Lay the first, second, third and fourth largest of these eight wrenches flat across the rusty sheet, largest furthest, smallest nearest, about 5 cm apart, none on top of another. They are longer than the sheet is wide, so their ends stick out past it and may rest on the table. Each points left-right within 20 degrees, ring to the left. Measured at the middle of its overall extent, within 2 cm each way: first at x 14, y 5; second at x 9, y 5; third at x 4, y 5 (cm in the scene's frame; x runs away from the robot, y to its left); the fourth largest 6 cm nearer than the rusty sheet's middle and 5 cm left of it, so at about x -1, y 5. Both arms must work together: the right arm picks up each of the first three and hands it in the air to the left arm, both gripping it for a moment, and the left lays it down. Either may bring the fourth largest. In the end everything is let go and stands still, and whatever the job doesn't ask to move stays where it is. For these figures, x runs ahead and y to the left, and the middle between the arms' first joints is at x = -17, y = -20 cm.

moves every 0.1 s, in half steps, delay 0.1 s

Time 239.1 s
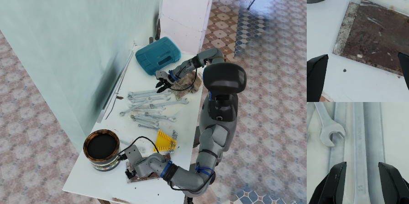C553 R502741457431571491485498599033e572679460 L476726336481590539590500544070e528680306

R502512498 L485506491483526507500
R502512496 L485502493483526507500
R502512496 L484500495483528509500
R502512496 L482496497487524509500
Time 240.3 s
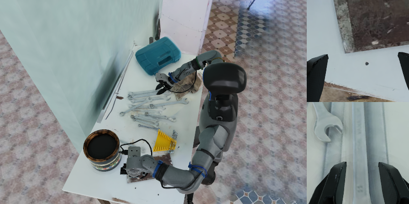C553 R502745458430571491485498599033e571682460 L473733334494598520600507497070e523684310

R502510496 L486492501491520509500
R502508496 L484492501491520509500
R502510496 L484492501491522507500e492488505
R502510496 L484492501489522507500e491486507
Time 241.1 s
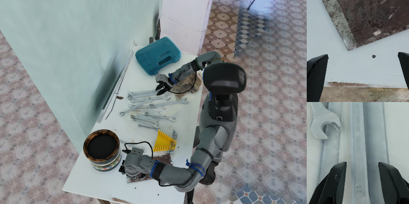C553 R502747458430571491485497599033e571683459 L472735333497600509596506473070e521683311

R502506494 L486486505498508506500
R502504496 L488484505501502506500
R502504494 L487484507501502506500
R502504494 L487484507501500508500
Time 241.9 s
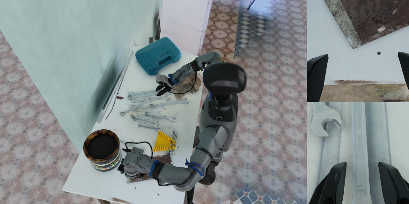C553 R502748458431572491484497599033e571684459 L470735333495600507595507469070e520683312

L498496502
hold
hold
hold
R500500500500500498467
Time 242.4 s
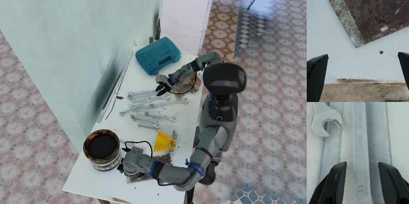C553 R502748458431572491484497599033e570684459 L470734333494600507595508469070e520683312

R500500500500500498467
R502500500500500500481
R502500500500500500486
R502500500500500500486
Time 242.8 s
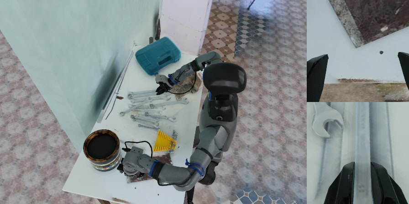C553 R502748457431572491484497599016e570684459 L470734333494600507595508469070e520683312

R502502502500502500486
R492496499
R482490499500500504490
R478474496500500506490
R476456498499500510490
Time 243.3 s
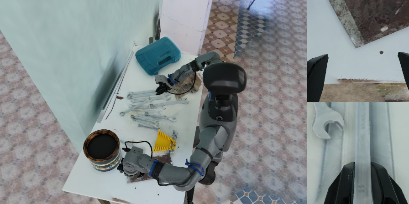C553 R502748457431572491484497599016e570683459 L470734333494600507595508469070e520683312

R478436496499500510490
R474420496499500512490
R474430474499492512490
R474446450499484510490
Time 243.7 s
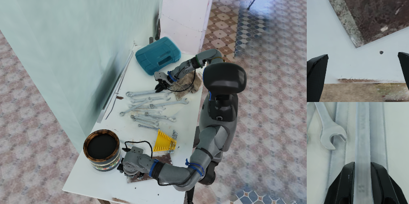C553 R500741456431571491483496598016e570680460 L470734333494600507595508469070e520683312

R474464432501470510490
R476472428503462508490
R476480424507458509490
R479488414505456508490
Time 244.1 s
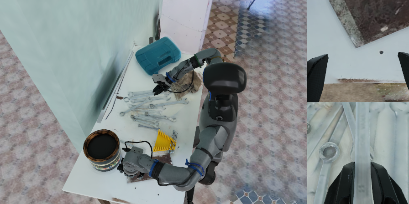C553 R497736445432570479467496594016e568679460 L470734333494600507595508469070e520683312

R483492436505468506490
R483490438505468506490
R482490432505466506490
R481490438503470508490
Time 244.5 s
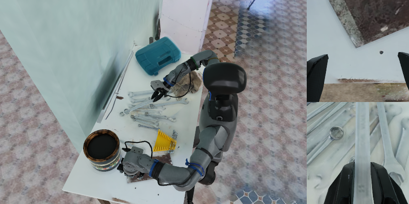C553 R495737434437571468449493586016e564682459 L470734333494600507595508469070e520683312

R483492434503468508490
R482492432505466508490
R481488436501470508490
R483490436503470506490
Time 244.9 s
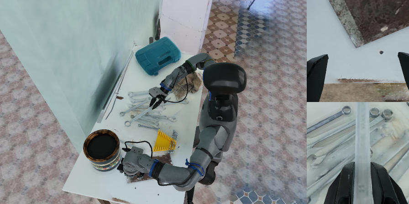C553 R493737421444570456433492573016e558685458 L470734333494600507595508469070e520683312

R481492434505466506490
R483488438503470506490
R483490438503470506490
R481494434503468506490
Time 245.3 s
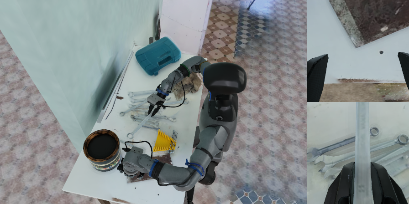C553 R492738411452571448421490560016e551687455 L470734333494600507595508469070e520683312

R481490436501470508490
R481490438501478508490
R477490434501482508490
R477488412500478506490
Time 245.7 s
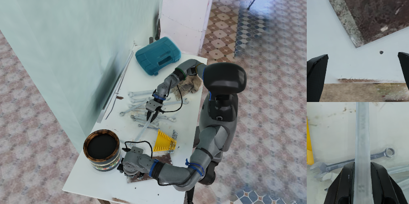C553 R490739400460572443413489547016e544689451 L470734333494600507595508469070e520683312

R481488440501486506490
R479490444501486506490
R477490436501482508490
R473486411499476508490
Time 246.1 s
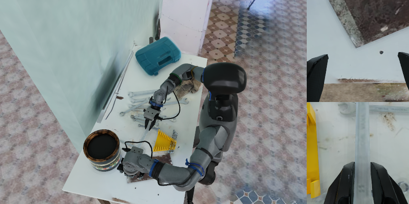C553 R488739389466573441408489539016e537691445 L470734333494600507595508469070e520683312

R479484438499482508490
R477486442499492508490
R471486435499496508490
R471482411498494506490
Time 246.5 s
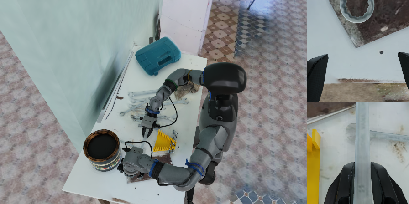C553 R486740378471573438405488530016e531691437 L470734333494600507595508469070e520683312

R475482442498496506490
R474478456500500506490
R474474456498500506490
R477468442498498506490
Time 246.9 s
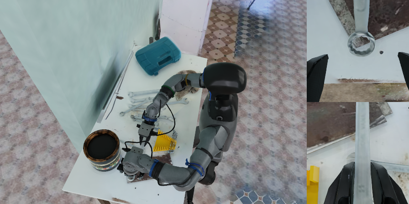C553 R483740368472574438405487529016e526692428 L470734333494600507595508469070e520683312

R480470450496498506490
R483474468496500506490
R483466462496500506490
R482454450496498506490
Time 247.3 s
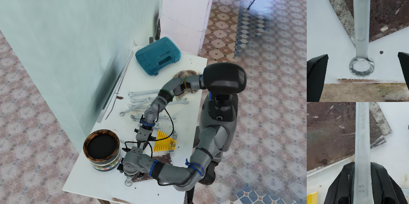C553 R480738362471574439405487529016e524690421 L470734333494600507595508469070e520683312

R486456455496498506490
R492470473494498503490
R493482489
R495480486496498504490
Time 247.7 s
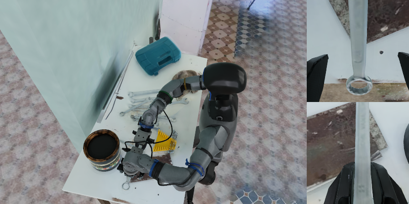C553 R479735358470574439405486529016e523688417 L470734333494600507595508469070e520683312

R495480486496498506490
R497480484496496506490
R499482486496496504490
R501488490
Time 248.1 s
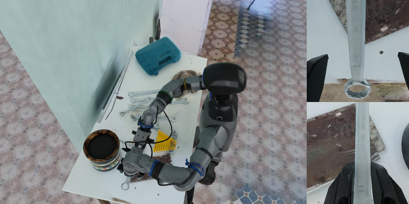C553 R478734357470573438405485529016e523688417 L470734333494600507595508469070e520683312

R500494494
hold
hold
hold
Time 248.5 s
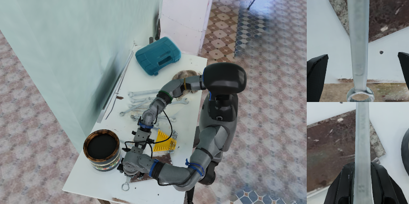C553 R478732356470572437405485528016e523688416 L470734333494600507595508469070e520683312

hold
L498500500500500500460
L494500501500500500460
L492500501500500500460
L496502502500500500462
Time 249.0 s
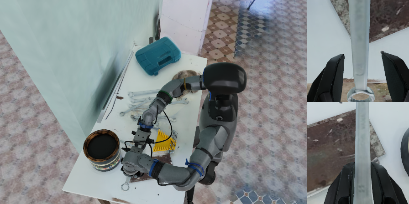C553 R478732356470572437405485528016e523688416 L469733333493600507595509469031e520683312

L500502500500500498474
L500502500500502498485
L500502500500502498485
L500502500500500500485
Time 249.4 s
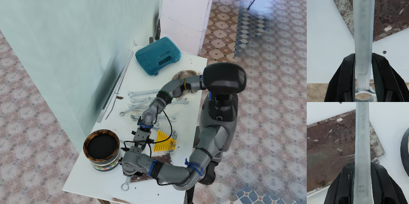C553 R478732356470572437405485528016e523688416 L469733334493599508595509469015e519683313

hold
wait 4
R500500500500500500536
R500500500500500500536
R502504504500502500528
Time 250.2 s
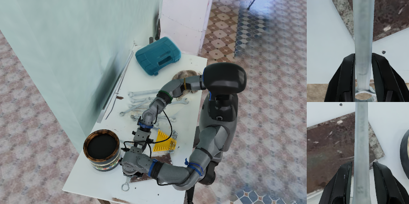C553 R478731355470571436405484528031e523688416 L469734333494600507595508469015e519683313

R501508506502502498509 L496496504
R501508506 L498496504
R499506508 L498496502
R500504504 L498496502
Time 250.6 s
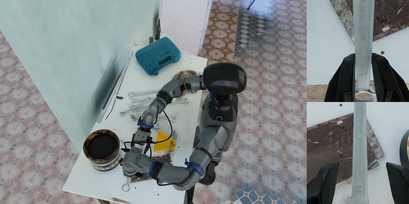C553 R478732355469571437405484528049e523687417 L469734333494600507595507469015e519683313

R503486514 L498496500
R508468525
R520462544498504500500
R532464555496506502500
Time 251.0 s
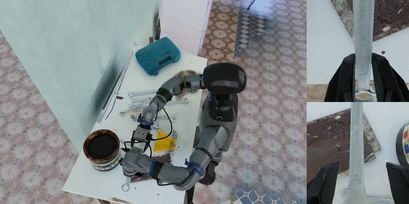C553 R478729360469572438406484529049e523687420 L469734333494600507595508469015e520683312

R529478539
R533488539496510500500
R534496547494518501500
R537496563494526501500
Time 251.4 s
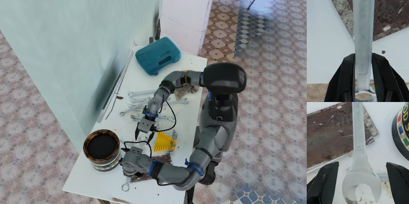C553 R483727369465571439408485536049e526687431 L469734333494600507595508469015e520683312

R541494560494522503500
R541494560494522503500
R541498566494522503500
R541498564492520503500
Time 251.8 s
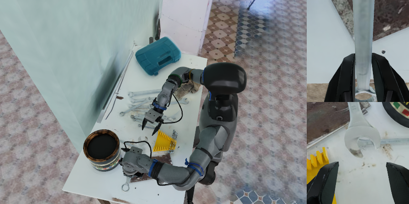C553 R490728382455570444415486550049e535691443 L469734333494600507595508469015e520683312

R541498564494520505500
R539496561492520505500
R539496561492524505500
R537496563492526505500
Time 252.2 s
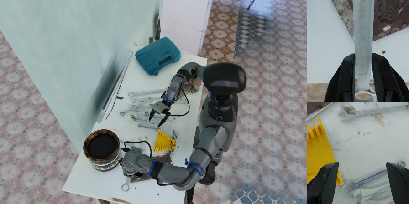C553 R497730395447568449423487562049e548692452 L469734333494600507595508469015e520683312

R532494553492524505500
R530494555491526507500
R531496559491530507500
R526496552493526507500
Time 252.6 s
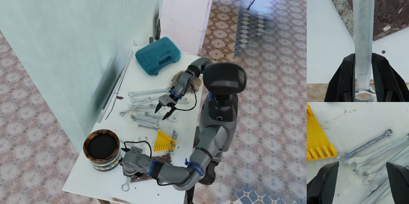C553 R504731407439566456435489575049e562690458 L469734333494600507595508469015e520683312

R522490550493526509500
R525494558493528509500
R524496554495526508500
R522492552493526509500
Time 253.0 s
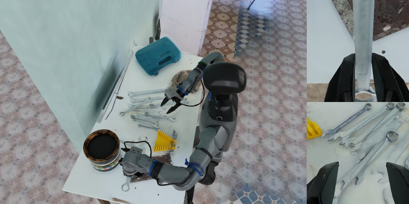C553 R511733418432565466450492586049e575683459 L469734333494600507595508469015e520683312

R524492554491528509500
R526498554496526506500
R516492547495522510500
R515496541495520508500
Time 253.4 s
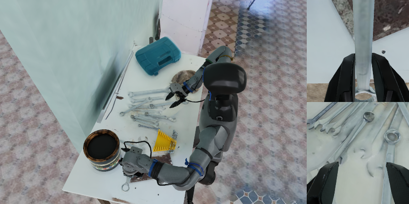C553 R516733428425562476464494593049e581674458 L469734333494600507595508469015e520683312

R519500542496520504500
R515500533498516504500
R512502523498510502500
R513504517498508500500
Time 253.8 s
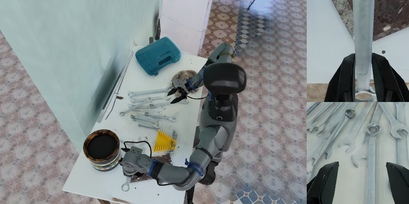C553 R518732434421559482475495597049e582669457 L469734333494600507595508469015e520683312

R517508517498508498500
R519510518498508496500
R519510518498508498500
R517510515498508496500
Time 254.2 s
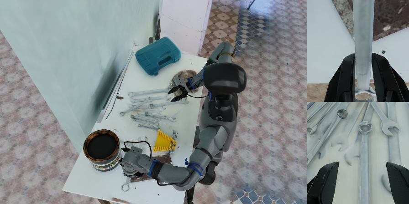C553 R519732437420558485479495598049e582668457 L469734333494600507595508469015e520683312

R519510516498508496500
R517510513498506496500
R515510511500506496500
R512510505
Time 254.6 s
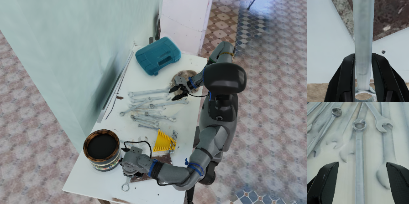C553 R520732439419557488482496598049e581667457 L469734333494600507595508469015e520683312

R512510501
R514510501499502494500
R512510499
R510508499
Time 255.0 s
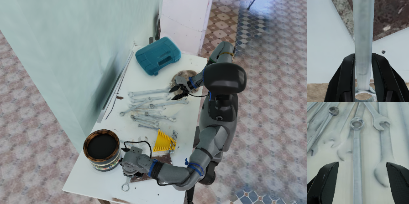C553 R521733440419558489483496599049e581667457 L469734333494600507595508469015e520683312

R504504498
R504502498
hold
hold
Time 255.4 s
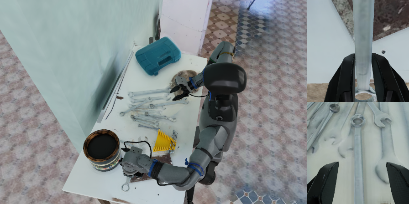C553 R522733440420559489484496599049e581667457 L469734333494600507595508469015e520683312

hold
hold
R500508500500500496481 L497508492498492496490
R500516500503500490481 L496516482499484492490
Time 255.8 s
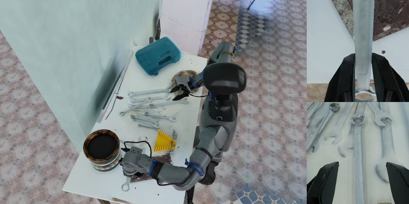C553 R522733440420559489484496599046e581667457 L469734333494600507595508469015e519683313

R500522498503500486488 L494520475499476490490
R500522498503502484500 L496524470497474488490
R500522500501502486500 L496524474497476490490
R502520500501502486500 L496522476497478490490
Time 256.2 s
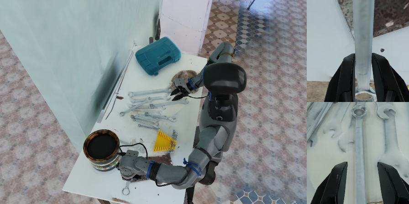C553 R522736439424565490483496598031e582668457 L468737329498600507598503481015e518685314

R502516502501502490500 L498518480497484492490
R500516502503502492500 L499518482497488494490
R498516500500502494500 L501518484495492494490e491494507
R498516502502502494500 L501520486497492494490e491494509
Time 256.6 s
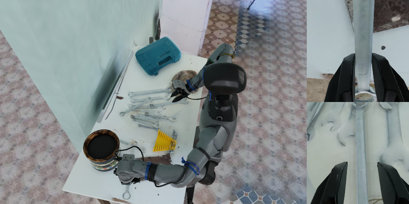C553 R522739439428569490484497599031e582671457 L467739326501600506600500492015e516686316

R502516504502502494500 L503522488499492494490
R502516502 L505524486499494494490
R500514502500502496500 L503518490498496496490
R500510504 L503516492498498496490
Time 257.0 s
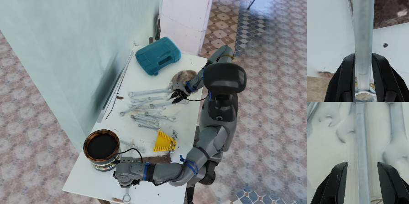C553 R522742439430571491485497599031e583674458 L467741324502600506600498496015e515685317

R500508504 L504516494
R500510502 L504516496
R498510502 L504516496
R498510502 L504516496
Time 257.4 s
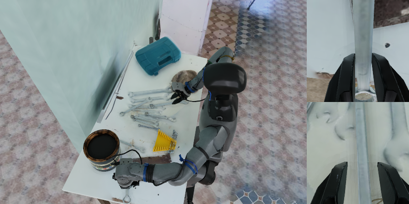C553 R523744439431572491486498599031e583676458 L466743323503600506600498498015e515686317

R498508502 L504516496
R498510502 L504516496
R496508502 L504516496
R496508502 L504516496
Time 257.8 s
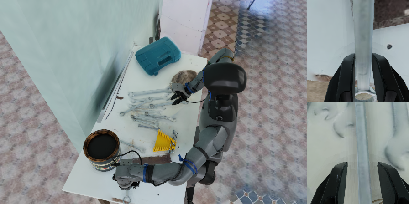C553 R523745439431572492486498599031e584678458 L466744323503600506600498498015e515687318

R498508502 L504516496
R498510502 L504518496e496496506
R498510502 L504518496e496496506
R496506502 L506516495
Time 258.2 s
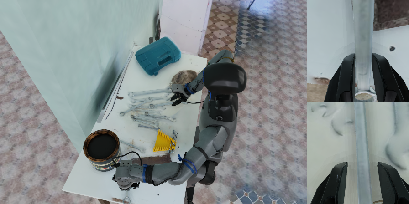C553 R523747439431572492486498599031e584680458 L466746323502600506600498497015e514687318

R498502502 L507512493
L504506498
L504506498
L504506498
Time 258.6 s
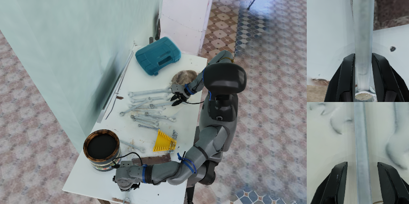C553 R523748439431572492486497599031e584681457 L466747322503600506600497498015e514687319

L504506500
L504504500
hold
hold
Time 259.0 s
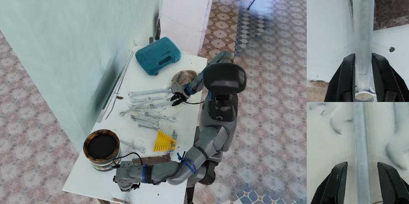C553 R523748439431572492486497599031e584681457 L467748322504600505600497497015e514687319

hold
R498500502502500500470 L500498498498500498539
R498500502502500500469 L500496498498500498539
R498500502500500500483 L502496498498498498532
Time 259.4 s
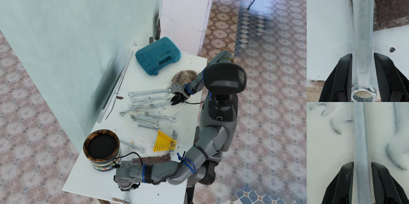C553 R523748439431572492485497599016e584681457 L466747322503600505600497497032e514686319

R500500500500500500488 L504496496498500498512
R500500500500500500488 L504490496
R500500500500500500488 L502484496
R500490500 L507482507502506502500
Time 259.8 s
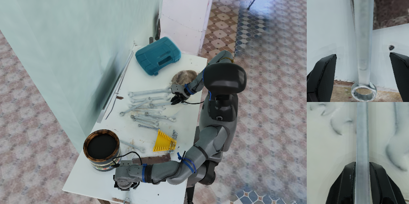C553 R522748439431572492485497599013e584681457 L466746322503600505600497497053e514686318

R500482500500500504490 L513482515506512504500
R498472498498500506490 L516482523510518505500
R492474495497500510490 L512488525510516503500
R490470497497500510490 L512486525510516505500
